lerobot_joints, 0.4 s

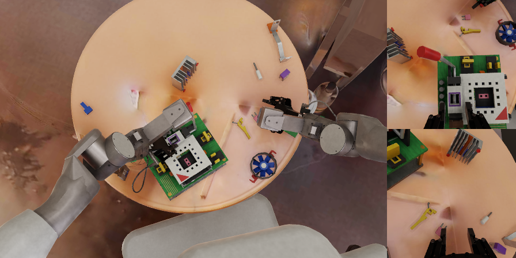R joints 35 55 -100 -77 32 -8 -13, 382 -245 72, 59 38 -71, 77 -53 35, 35. L joints -36 33 76 -89 -23 40 -23, 366 13 138, 13 -48 -87, -97 -26 0, 32. Camera 113 32 1304, 22 -7 -97, -30 -95 0
{"right_j1.pos": 35.3, "right_j2.pos": 54.9, "right_j3.pos": -100.2, "right_j4.pos": -77.1, "right_j5.pos": 31.7, "right_j6.pos": -7.7, "right_j7.pos": -12.7, "right_grip.pos": 49, "left_j1.pos": -36.3, "left_j2.pos": 32.9, "left_j3.pos": 75.6, "left_j4.pos": -88.8, "left_j5.pos": -23.3, "left_j6.pos": 39.8, "left_j7.pos": -23.2, "left_grip.pos": 46}

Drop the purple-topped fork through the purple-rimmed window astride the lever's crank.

{"right_j1.pos": 41.4, "right_j2.pos": 54.2, "right_j3.pos": -93.9, "right_j4.pos": -75.2, "right_j5.pos": 52.4, "right_j6.pos": 11.9, "right_j7.pos": -1.8, "right_grip.pos": 51, "left_j1.pos": -36.2, "left_j2.pos": 46.4, "left_j3.pos": 75.1, "left_j4.pos": -102.3, "left_j5.pos": -23.6, "left_j6.pos": 38.7, "left_j7.pos": -26.6, "left_grip.pos": 45}
